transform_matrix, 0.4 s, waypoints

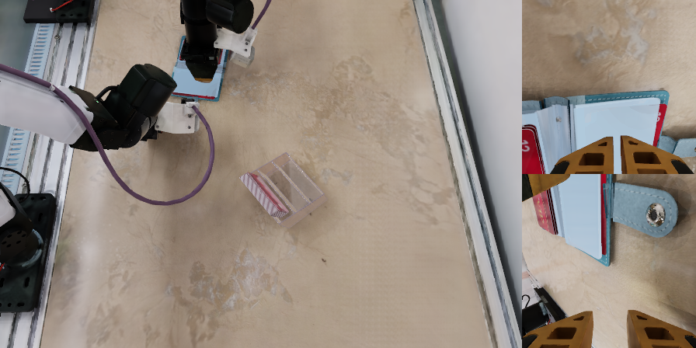R 196 -24 38, 5 75 -66, -11 -66 -75, 19. L 291 43 24, -2 -22 -98, -8 -97 22, 0. Camera 382 -537 753, 2 44 -90, 100 -3 1
right matrix: 0.993 -0.106 0.049 0.196 -0.107 -0.655 0.748 -0.024 -0.047 -0.748 -0.662 0.038; gripper: 0.019
left matrix: 0.997 -0.081 -0.019 0.291 -0.083 -0.973 -0.216 0.043 -0.001 0.217 -0.976 0.024; gripper: 0.000

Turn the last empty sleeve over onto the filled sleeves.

right matrix: 0.993 -0.084 0.085 0.199 -0.120 -0.651 0.750 -0.027 -0.008 -0.754 -0.656 0.043
left matrix: 0.996 -0.088 -0.030 0.287 -0.093 -0.972 -0.216 0.037 -0.010 0.218 -0.976 0.026
